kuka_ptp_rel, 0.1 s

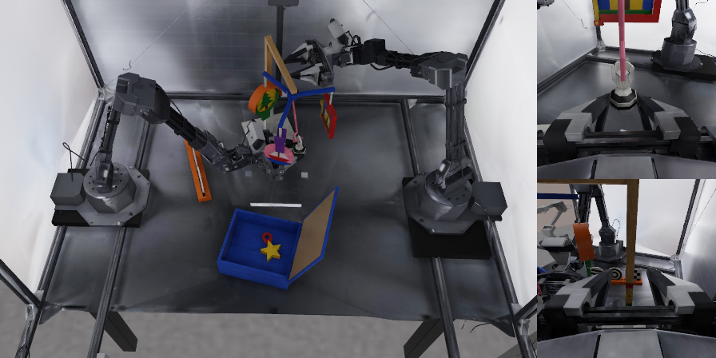R joints -57 24 7 97 78 -125, 297 -32 262, -33 94 1, 94 33 4, 50. L joints 6 23 36 -14 -52 7, 105 -58 132, 31 -94 -13, -95 -31 0, 35. Camera -742 4 1206, 57 1 -82, 3 -100 0

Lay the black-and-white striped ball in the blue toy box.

R: GRIP(50.4)
L: PTP_REL {A1 0.04, A2 -0.16, A3 -0.15, A4 -0.02, A5 0.30, A6 0.07}
L: GRIP(26.4)
